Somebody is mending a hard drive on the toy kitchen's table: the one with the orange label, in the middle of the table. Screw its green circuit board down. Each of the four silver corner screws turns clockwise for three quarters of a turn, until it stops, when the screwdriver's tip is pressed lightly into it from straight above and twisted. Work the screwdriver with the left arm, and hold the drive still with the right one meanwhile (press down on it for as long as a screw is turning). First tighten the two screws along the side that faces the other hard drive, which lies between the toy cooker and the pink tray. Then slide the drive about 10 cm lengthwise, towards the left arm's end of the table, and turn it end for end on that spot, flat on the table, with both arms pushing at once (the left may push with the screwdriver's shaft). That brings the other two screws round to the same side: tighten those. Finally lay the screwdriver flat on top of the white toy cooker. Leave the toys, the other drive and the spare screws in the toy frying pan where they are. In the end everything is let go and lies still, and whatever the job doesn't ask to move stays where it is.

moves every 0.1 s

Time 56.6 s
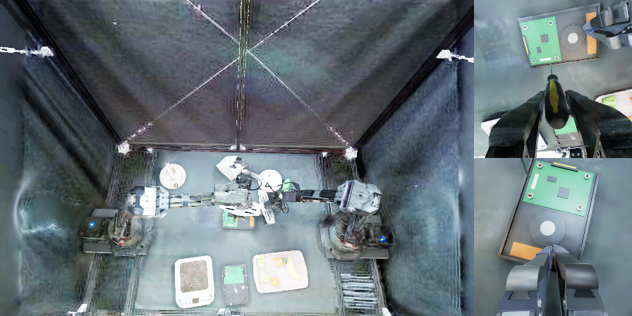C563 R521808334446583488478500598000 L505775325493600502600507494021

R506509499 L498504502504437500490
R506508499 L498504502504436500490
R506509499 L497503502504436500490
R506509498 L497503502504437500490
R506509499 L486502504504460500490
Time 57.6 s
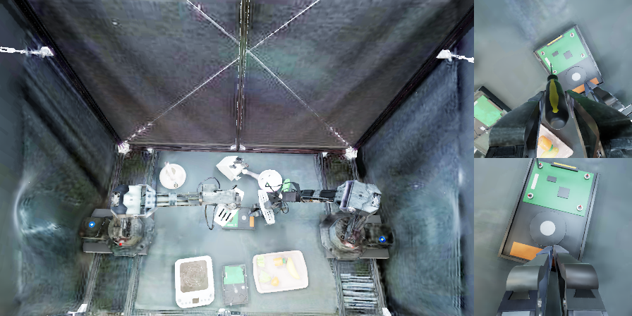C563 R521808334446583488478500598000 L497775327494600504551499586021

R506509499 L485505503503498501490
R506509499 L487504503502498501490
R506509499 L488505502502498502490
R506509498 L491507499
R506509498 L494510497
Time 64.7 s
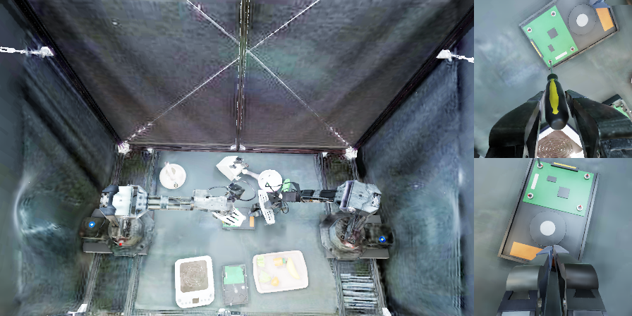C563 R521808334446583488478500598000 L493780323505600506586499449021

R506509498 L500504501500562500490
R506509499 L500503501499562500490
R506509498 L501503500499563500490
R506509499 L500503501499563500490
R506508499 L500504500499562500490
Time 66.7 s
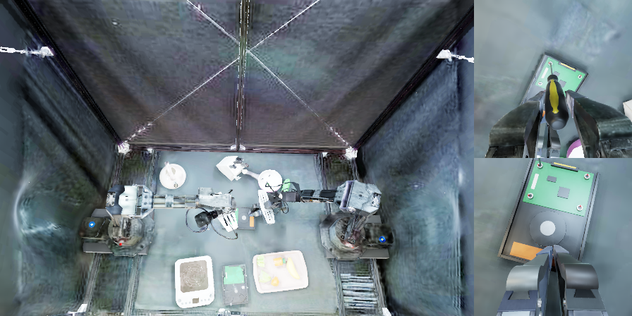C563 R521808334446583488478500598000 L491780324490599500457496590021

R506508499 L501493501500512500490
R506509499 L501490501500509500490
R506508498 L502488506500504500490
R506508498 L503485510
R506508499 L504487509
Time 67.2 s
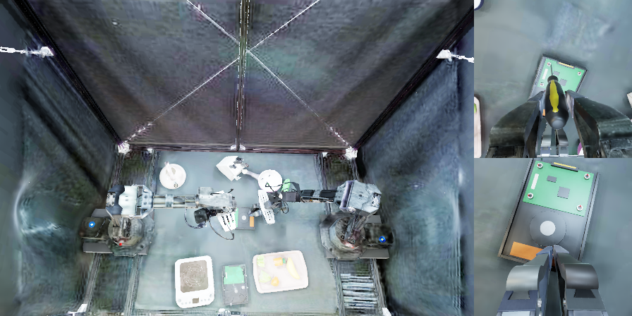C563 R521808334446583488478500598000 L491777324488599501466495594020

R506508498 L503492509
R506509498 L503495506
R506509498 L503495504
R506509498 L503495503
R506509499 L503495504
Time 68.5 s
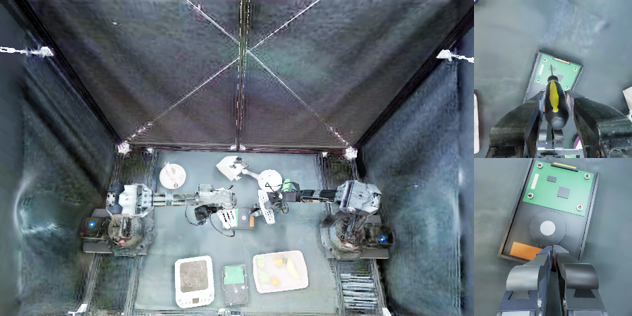C563 R521808334446583488478500598000 L491776326489599501462495592020

R506508499 L500500499504453499490
R506509499 L500499499505440499490
R506509499 L500500498505438500490
R506509499 L500500497505438500490
R506509499 L500501495505437500490
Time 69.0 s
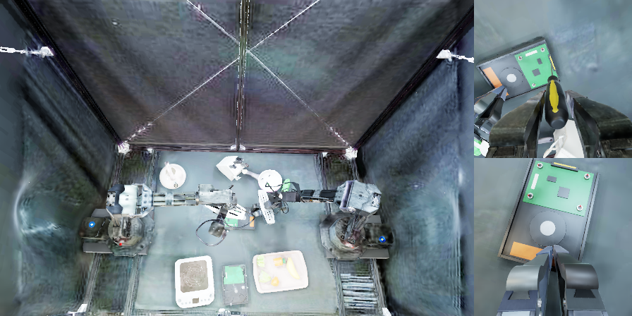C563 R521808334446583488478500598000 L491775327490600501403490521020

R506508499 L501501495505437500490
R506509499 L501501494505438500490
R506509499 L501502494505438500490
R506509499 L502502495505438500490
R502501500 L502501495505438500490
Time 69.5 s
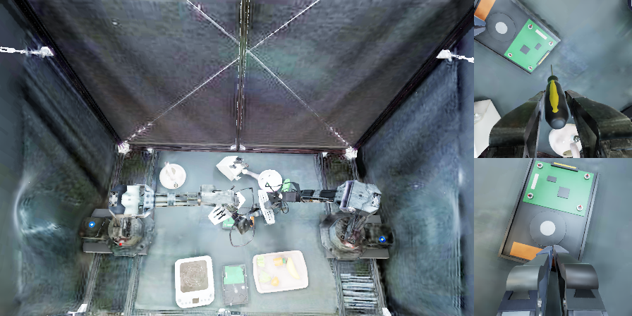C563 R521808334446584488478500598000 L491775326490599501432494427020

R498494500 L502501495505438500490
R502487498502499496500 L505501506502456497490
R507482495504498495500 L508501519500475494490
R514481489507497496500 L512501531500484492490
R518482483507496497500 L511500538500484492490
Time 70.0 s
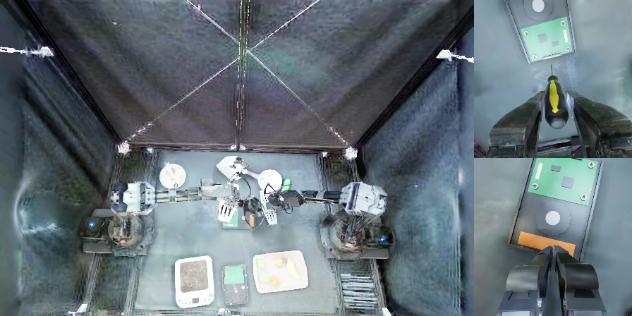C563 R526806332454589490479500598000 L493776333496600499480499402020

R522493481507496497500 L512500539499484492490
R523501481507497497500 L513500539498485492490
R515508486506497497500 L513500533498485492490
R508512490506497497500 L510501527498485493490
R502513495506497496500 L508506514499490495490
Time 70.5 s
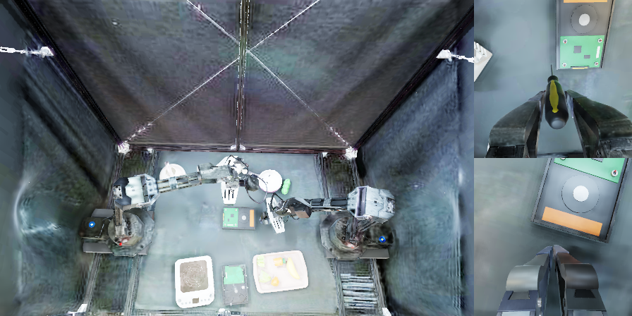C563 R534810326461592497476493597000 L497776347506600497501497400020

R499513496505497495500 L505511506500496497490
R492507498504497497500 L504517497
R482500499 L500522493
R475496499 L496520487
R471494498 L493515483
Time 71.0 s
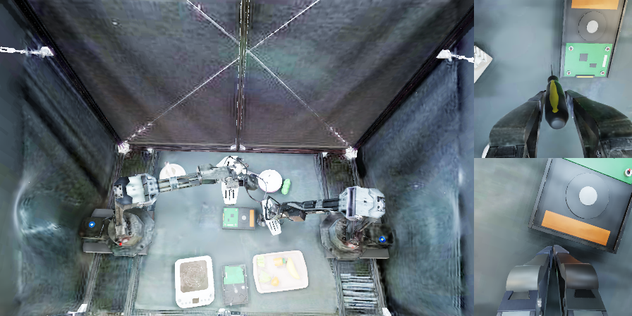C563 R530813326466594500473491596000 L497783348508600498504497400020

R468494497 L484508483
R465494496 L477501484
R462493496 L472496490
R462493495 L470497492
R462493496 L469498494
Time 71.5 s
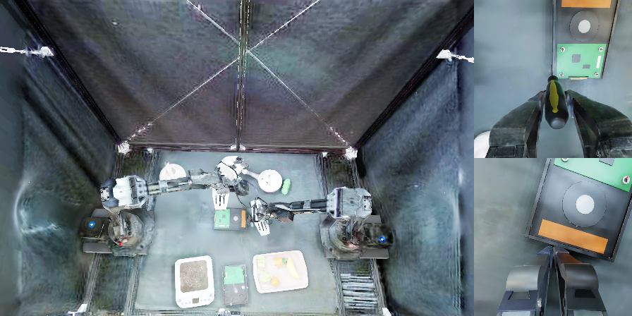C563 R520814326467594500473491596000 L488784343507600498504497400020

R462493496 L468498496
R464493495 L470500497
R467493494 L473500497
R472493495 L478500497
R476492495 L481501497
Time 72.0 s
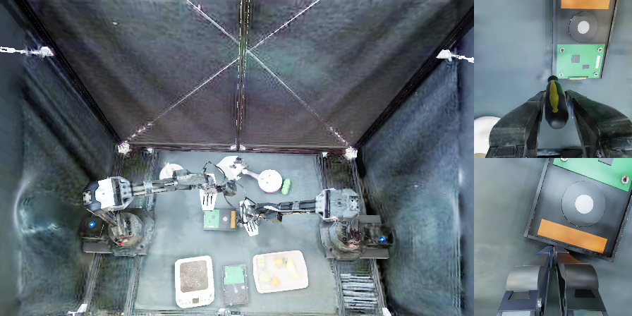C563 R507814325467594500473491596000 L476783342508600498503497400020

R482493495 L487501498
R486493495 L491502498
R496493492501500502500 L495502498
R504493491503500502500 L496502498
R510493477504499502500 L497502498
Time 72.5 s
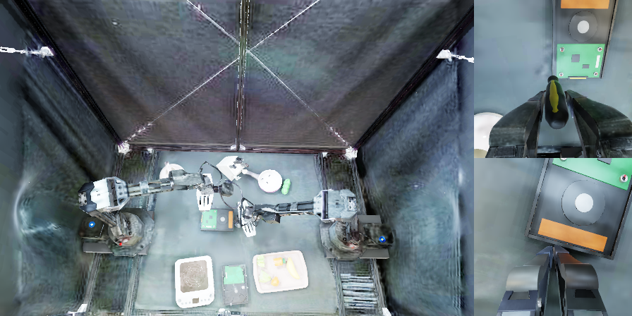C563 R506814324466594502475489596000 L473783342508600498504497400020

R512492466505498502500 L498502498
R509492468503497502500 L498502499
R497492472503496502500 L498502499
R488492479503498502500 L499501498
R485493479503498501500
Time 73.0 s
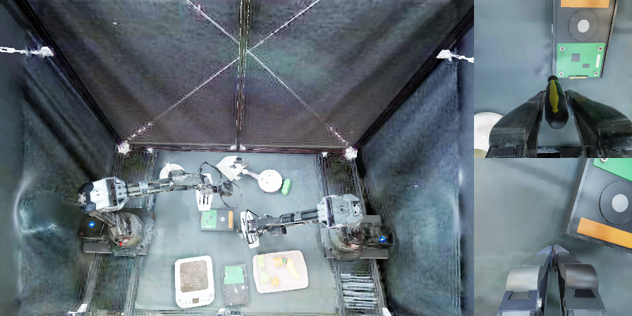C563 R508814314466594506474484595000 L473783342508600498504497400020

R484494481502498502500
R487493487501498502500 L499502500
R487493492
R487493495501499502500
R486493496
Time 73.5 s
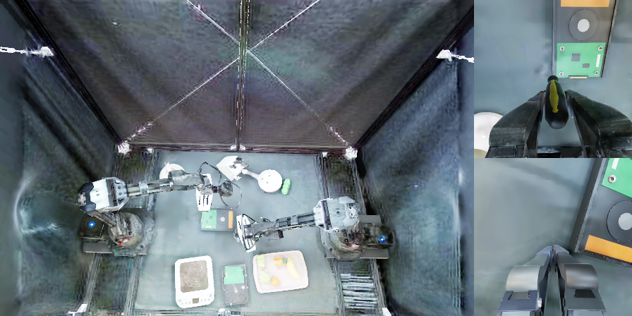C563 R504814311466594508472482594000 L473783342508600498504497400020

R486493496501499502500
R487493496502499502500
R486493496
R489493496
R492493496
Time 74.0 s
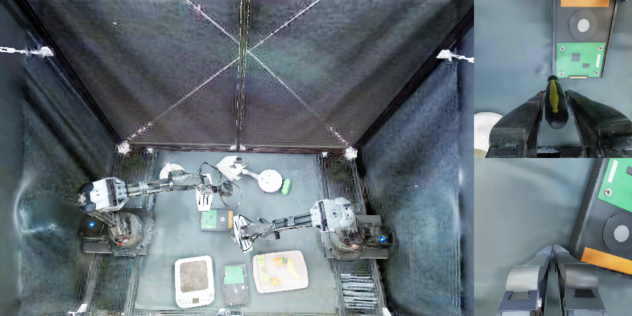C563 R501814312466593509472480594000 L473783342508600498504497400020

R495493496
R494493495
R494493496
R495493496
R496494496
R496494497
R497495499
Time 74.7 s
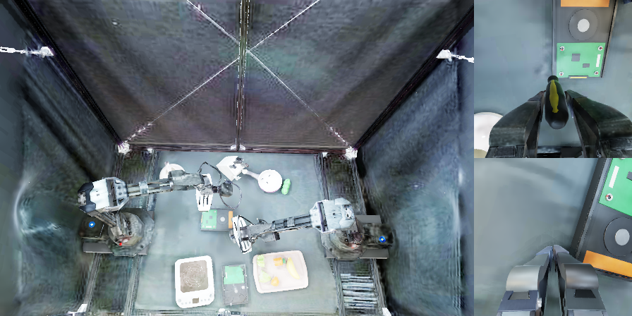C563 R500813310465593509471480594000 L473783342508600498504497400020

R497495500
R498496500
R498496501
R499497500
R499497500
R499497500
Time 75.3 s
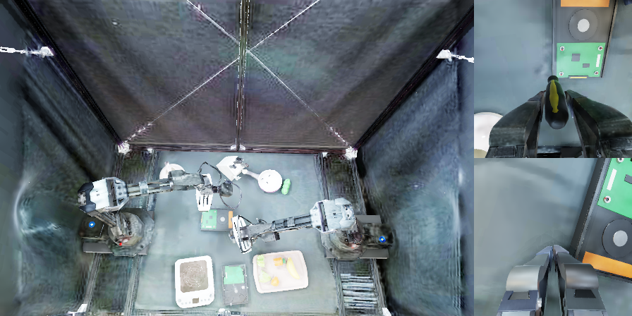C563 R499812310465593509472480594000 L473783342508600498504497400020

R499498501
hold
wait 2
R502500506 L501500500500503500490
R503501511 L501501500500506501490
R503501512 L501500500500505501490
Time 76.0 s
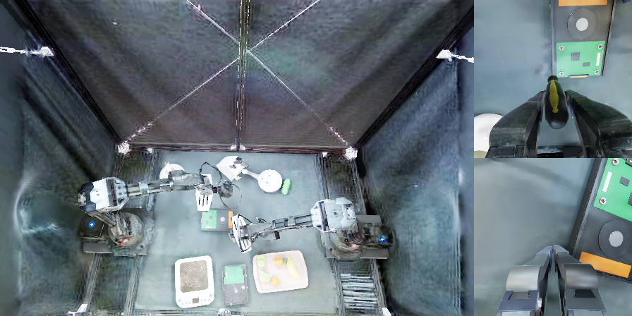C563 R499811312464593509472480594000 L473784342508600497500497400020

R503502511
R506503509 L500500499501497500490
R508504509 L498499498501492500490
R511503514500502499500 L495499494501486500490
R513504516500503499500 L493498492501482500490
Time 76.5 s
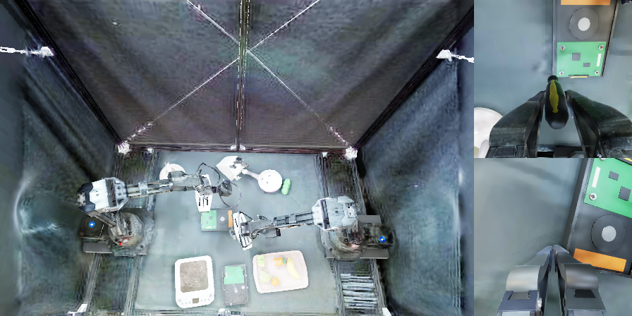C563 R500811314463593509472480594000 L471784341507600498513497401020

R513505519500503499500 L492498489501480500490
R514506520500503498500 L491498487501479500490
R513505521499503498500 L493497487501479499490
R512506521499503499500 L493498486501479499490
R510505521 L495498486501479499490
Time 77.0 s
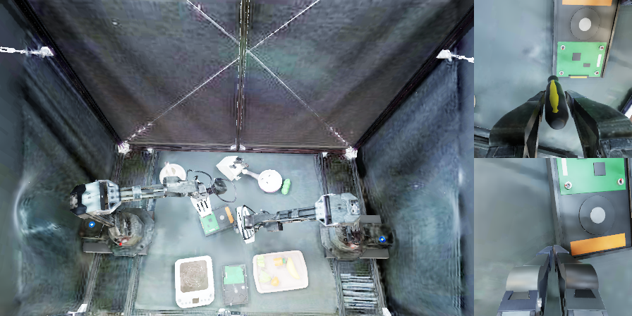C563 R503811321463593509476481595000 L468784336507600501547498412020

R509505522500503499500 L496498485501479500490
R507504522500503499500 L497498485501480500490
R507504523499503499500 L497499484501480500490
R505504522499503500500 L499498484501479499490
R503503521499504500500 L500499484501479499490
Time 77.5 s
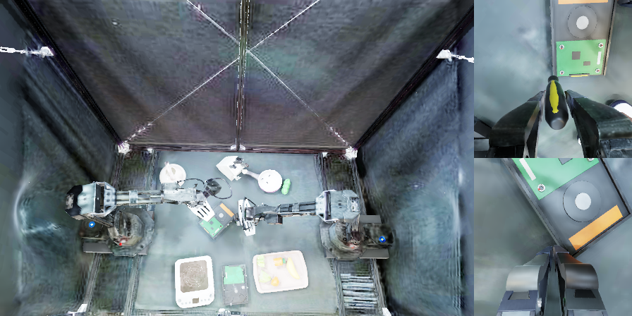C563 R504811329463592510479482596000 L467784329506600504575498434020

R502504521500503500500 L501499485501479500490
R500505519500502500500 L502499485501480500490
R497505520500502500500 L503499486502480500490
R495505520499503500500 L504498485502479500490
R494507519499503500500 L507499486501479501490
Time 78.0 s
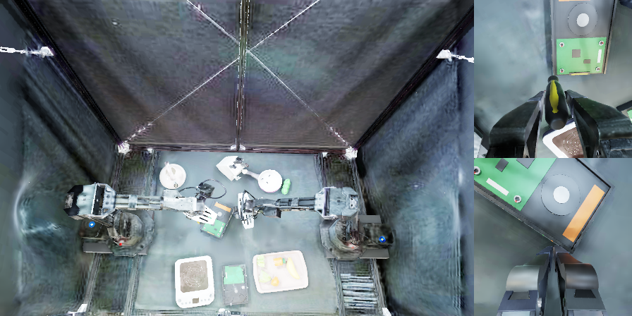C563 R503810336462592511483482597000 L467784323504600507594499465020

R495508518499503500500 L509498487501480500490
R493507517 L511498489502479500490
R492508517500502500500 L512498489502479500490
R491508515500503499500 L514498489502479500490
R490508515500503500500 L515498491502479499490
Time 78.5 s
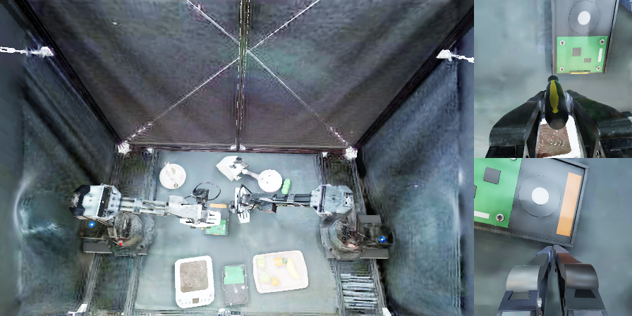C563 R499810342461591512486482597000 L471784317500600509600500500020

R490508513 L516498492501479499490
R489508513499502500500 L516498492501479500490
R488507511499503500500 L517498494502479500490
R487507510 L517497494502479500490
R487508508499502500500 L517497495502479500490
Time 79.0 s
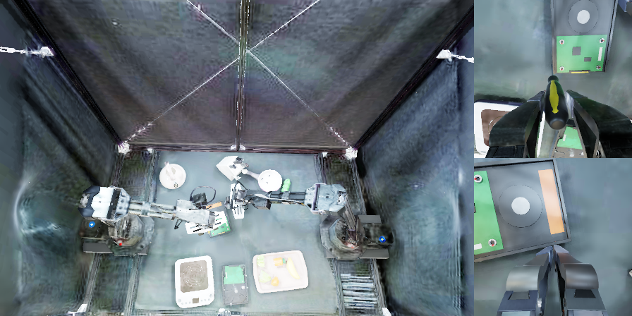C563 R493810346459591512490482598000 L476784314497600509594500535020

R487507507498501501500 L518497497502479500490
R486507506497500501500 L518498498501479499490
R485507504496499501500 L519498499501478499490
R485507503495499501500 L519498500501478499490
R485506502495498502500 L519498501502478500490
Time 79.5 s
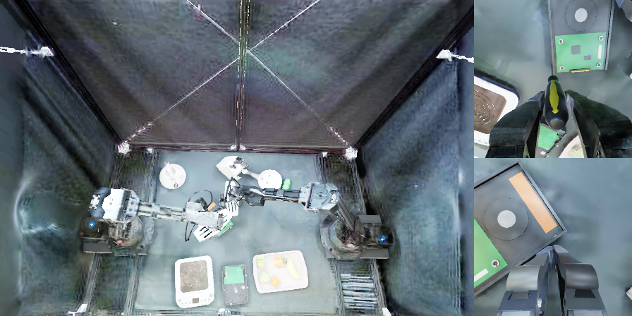C563 R486810348456590508490487599000 L483784312494599508575499566020

R485507500495498502500 L518498503502478500490
R485507499494499501500 L518497504501478500490
R485507497494499501500 L519497506501478500490
R486507496494498501500 L519497508501478500490
R487506496495498501500 L517497511501479500490
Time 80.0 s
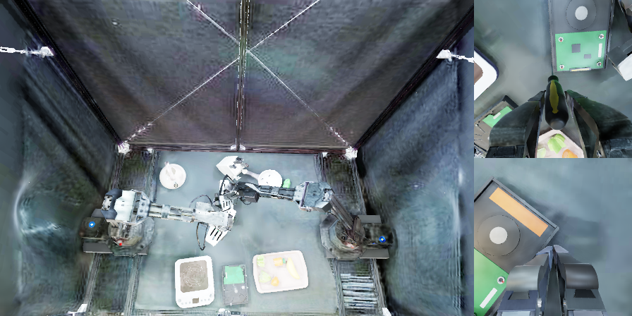C563 R479810348453588500487493599000 L489784312491599506549499587020

R489506495495499500500 L514496511501481499490
R492507496496499500500 L511497511502484499490
R495506496 L508497510502490499490
R496507496497499500500 L508497510501489500490
R495506496497499500500 L509497511501485500490
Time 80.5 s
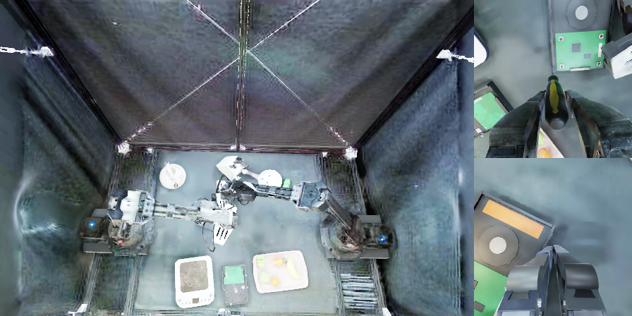C563 R476810346452588495486498599000 L493784313490599504530499595020

R495507496497499500500 L508497511501484500490
R496506496 L507497511501488500490
R497507496498499499500 L505497510501492500490
R497506497 L504497510502495500490
R499507497 L503497508502497500490
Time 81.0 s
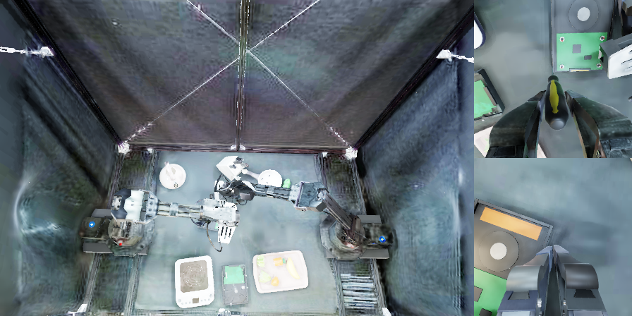C563 R474810346452587493485500599000 L494784315489599503517499599020

R500507499 L503497508
R500507498 L502497508
R500506498 L502497508
R501506498 L502497507
R501505499 L500498505
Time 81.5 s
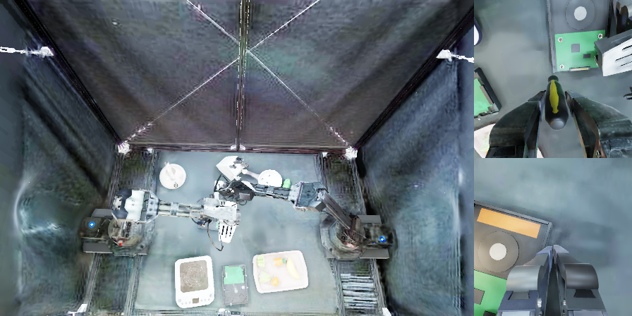C563 R474811345452587492485501599000 L495784316489599504516498599020

R501504498 L500499503
R500503499
R500502499
hold
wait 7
R501496503 L500495497500502500490
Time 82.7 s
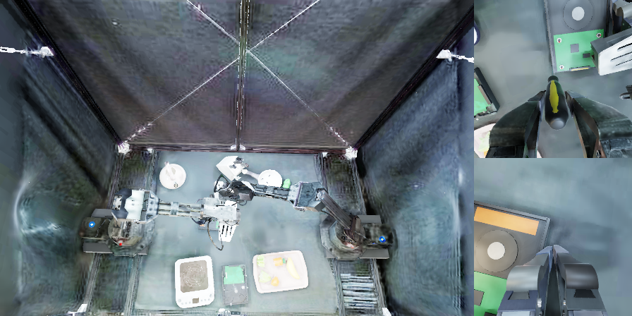C563 R474812345452588492485501599000 L495784316489599505516497599020

R500489507 L500492494500503500490
R504478507 L500485494499504499490
R509468508 L501480491499505499490
R515470498499498507500 L501477495499505499490
R521481489497496512500 L501476498499506498490
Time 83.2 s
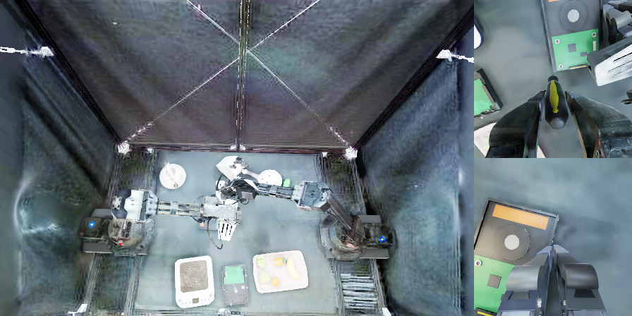C563 R477806342451586488479502598000 L495779317488599505519497598020

R526491484496495515500 L502482504499506498490
R527494483496497514500 L502487509499505498490
R521493490497500510500 L501492508499504499490
R517493494496500511500 L501494509499504498490
R516495494496498513500 L502497510499505498490
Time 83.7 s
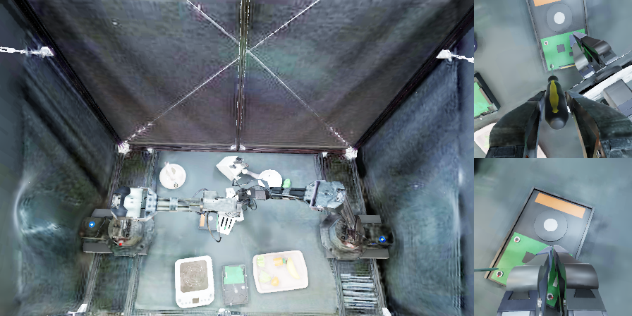C563 R485806333440577479468501595000 L495776322488599506524498597020

R512495500497501510500 L502497506499504498490
R510500506497504504500 L502497503499504499490
R508502510498504501500 L501498500499504499490
R508504510499503501500 L501498499499504499490
R509506511500503500500 L501500497499503499490
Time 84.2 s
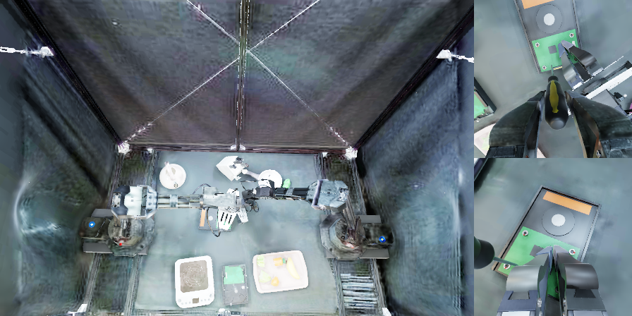C563 R488807332433571476467501594000 L495776326489599506527498596020

R510508510500503500500 L501501494
R510509510 L500503492
R509508509499503499500 L500502491
R509509510499503498500 L499503491
R510511509499503498500 L499504490
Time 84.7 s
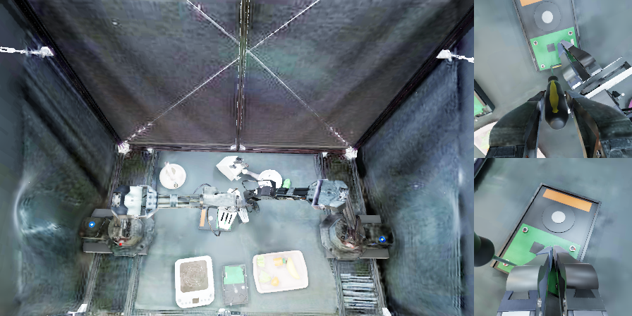C563 R489808332432570476467500594000 L496777326490599506527497596020

R510511510500502498500 L498503489
R510511510500503498500 L499503490
R510511509499503497500 L498503490
R509510510500503497500 L498502490
R509511510500502497500 L498502490
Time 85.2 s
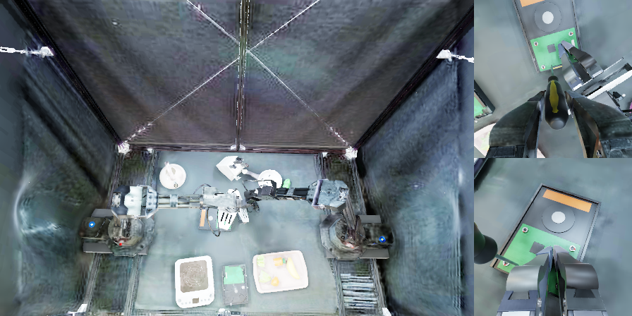C563 R489808332432569476467500594000 L495778326490599506528497596020

R510510509500502497500 L499500492
R509510510500502497500 L500499494
R509510510500502497500 L500499497
R509510510500502497500
R509510510500503497500
R509511510500503497500
R509510510500502497500
R509510509500502497500
R509510510500502497500
R508510509499502497500
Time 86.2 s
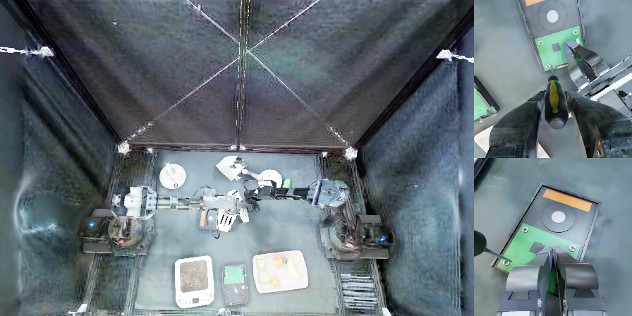C563 R489808332432569476467500594000 L495778324490599505529498596020

R508509510499503497500
R509511509500502497500
R508510509500502498500
R508510509500502497500
R508510509500502497500
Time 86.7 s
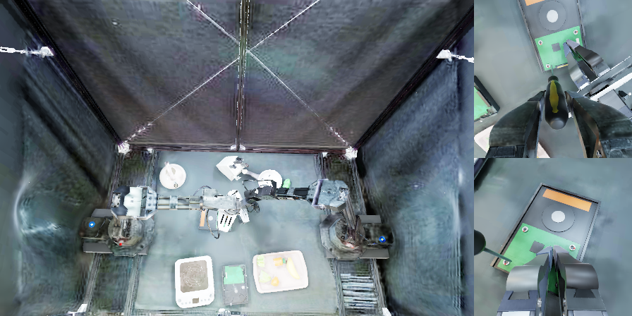C563 R489808332432569476467500594000 L495778324490599505529498596020

R508510509500502497500
R508510509500502498500
R508510509500502498500 L501501497
R508510509500502497500 L501503495
R508510509500502497500 L502503494
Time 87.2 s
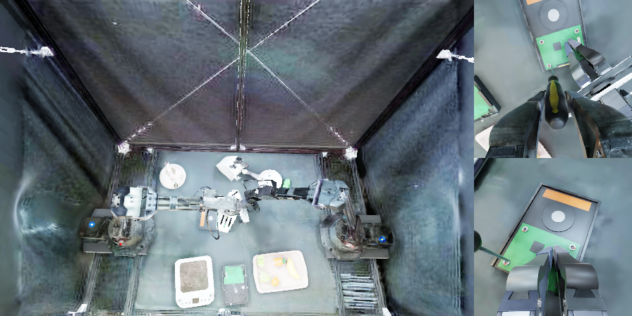C563 R489808332432569476467500595000 L496778323490599505529498596020

R508510509500502497500 L502504495
R508510509500502497500 L501505497
R508510510500502497500 L501506499
R508510509500502497500 L500506499
R508510509500502498500 L500506500
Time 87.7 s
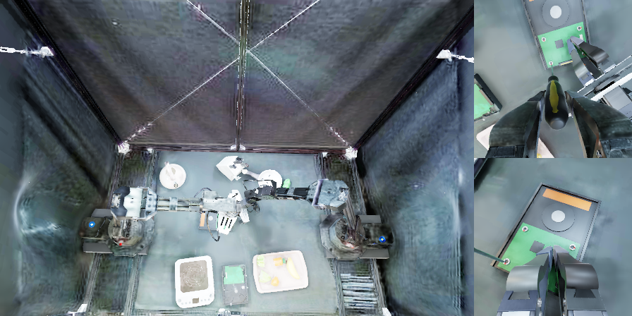C563 R489808332432569476467501595000 L496778322491599505530498595020

R508511509500502498500 L500507499
R508511509500502497500 L500507500
R507510509500502497500 L499506500
R508510509500502497500 L500505500
R508510508500502497500 L500505500
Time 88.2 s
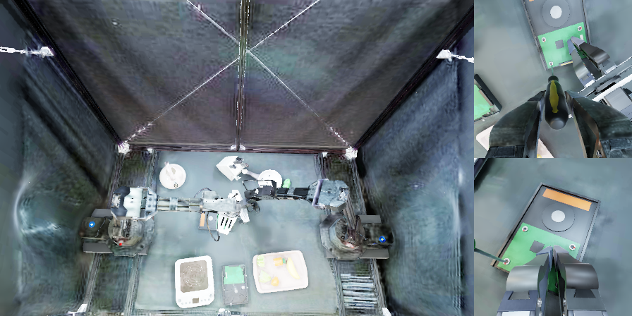C563 R489808332432569476467500595000 L496778322491599505530498595020

R507510509500502497500 L500505500
R508510509500502497500 L500504500
R509511509501502497500 L500503500
R508510510501502498500 L499502500
R508510509500502498500
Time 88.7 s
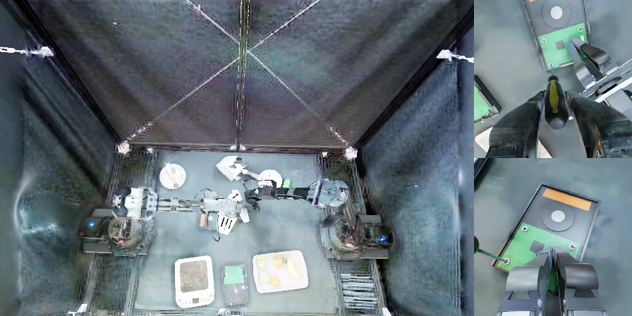C563 R489808332432569476467500595000 L496779322490599505529498596020

R507510509500502497500
R507510509500502497500
R508510509500502497500
R508510509500502497500
R508510508501502497500
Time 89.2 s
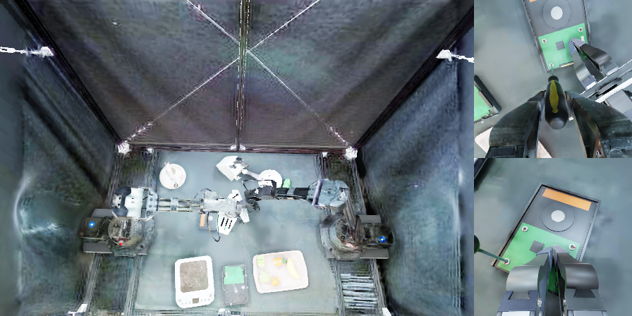C563 R489808332432569476468501595000 L496780322490599505529498596020

R507509510501502498500
R508511508500502498500
R508511509500502497500
R507509509500502497500
R508511509500502497500
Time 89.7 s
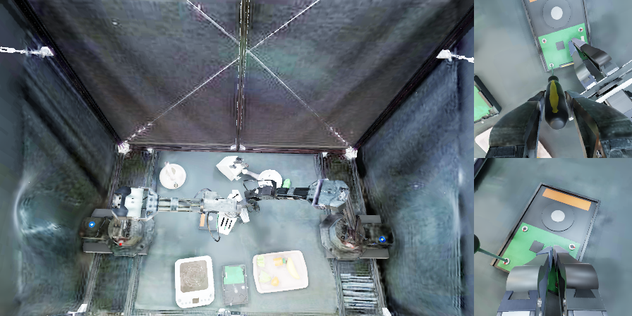C563 R489808332432569476467500595000 L496780322490599505529498596020

R508511509500502497500
R508511508500502497500
R507510509500502498500 L501501500
R507509509
R507510509500502497500 L501502500
R508511508500502497500
R507510509500502497500
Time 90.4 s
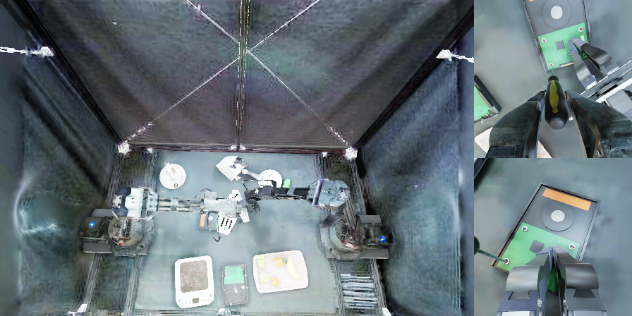C563 R489808332432569476467500595000 L496780322490599505529498596020

R507510509500502497500 L500501500
R508510508 L500502500
R508511508500502497500 L500503500
R507510508 L500505500501500501490
R508511508500502497500 L500506499
R508511508 L500505500501516502490
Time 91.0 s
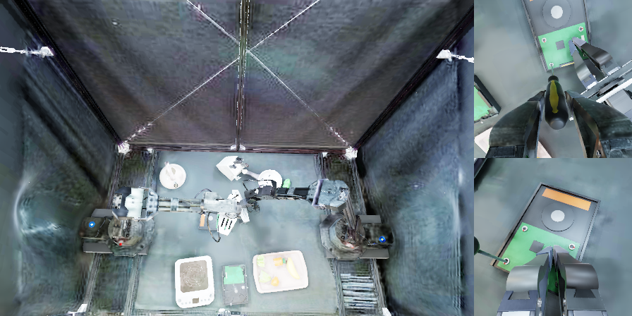C563 R489808332432569476467501595000 L496780321490599505529498596020

R507510508 L500505501501532502490
R507510508 L501505501501549502490
R507510508 L501505501501559501490
R507510508 L500506501500563501490
R508511508500502498500 L500505500500564500490
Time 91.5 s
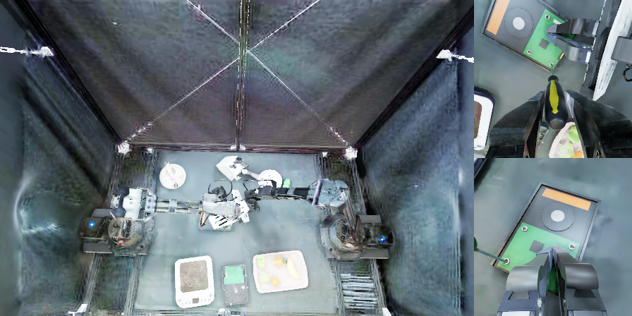C563 R489808332432569476468501595000 L497780321496599510587499550020

R507509508 L500505501501564501490
R508511509500502497500 L501505500501564501490
R508511509500502497500 L501506500501563501490
R507510509500502497500 L501505500501563500490
R507510509500502497500 L501505500500563500490
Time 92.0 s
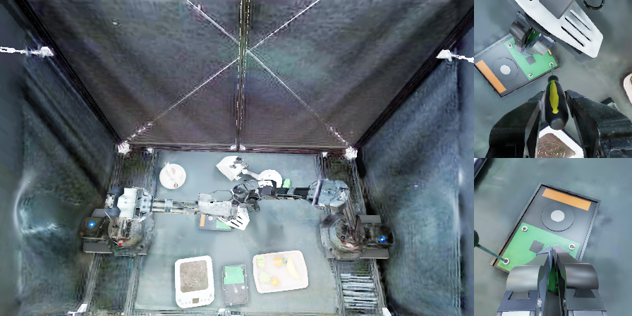C563 R489808332432569476468501595000 L498780320506599509581500441020

R508511508500502497500 L501505500500563500490
R508511509501502497500 L500505500499563500490
R508511508500502497500 L500506500499562500490
R507510508501502497500 L500505500499562501490
R507510509501502497500 L500506499499562501490
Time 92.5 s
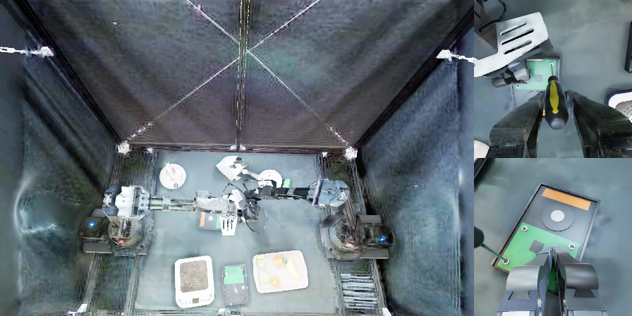C563 R489808332432569476468501595000 L497780319510600499501499400020

R507510508 L499506499499562501490
R507510509 L500505500499562501490
R508510508 L500505499499562502490
R508510508 L499506499499563502490
R507510509 L499505500499563502490
